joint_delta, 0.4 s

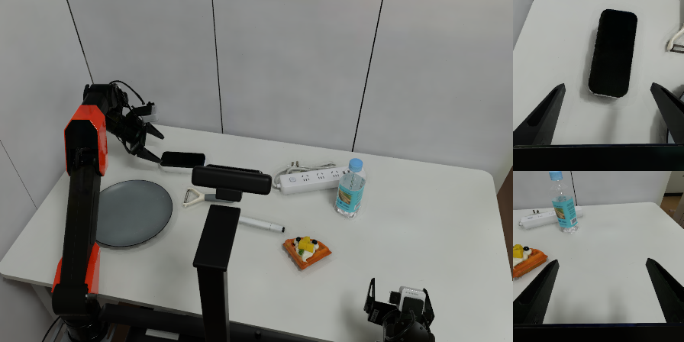R joints -1 1 -2 2 2 3, 123 -329 117, 99 0 -11, 0 -100 -5, 94. L joints 11 145 -140 77 -48 84, 470 322 66, 23 -68 -69, -95 -30 -1, 94. Camera -412 -166 945, 69 16 -71, 22 -98 -1

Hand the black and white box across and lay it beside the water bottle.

L484474618400506479500
